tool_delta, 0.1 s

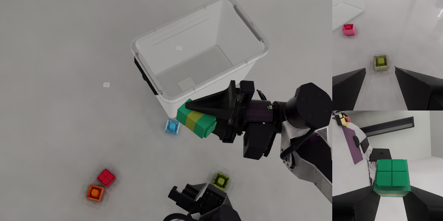R 43 617 267, -100 -6 4, 7 -98 19, 31. L 110 884 179, 36 69 62, 86 1 -51, 50. Camera 946, 0 92 40, 100 0 0

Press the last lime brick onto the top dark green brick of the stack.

R500500500500500500469 L496502509501498498500
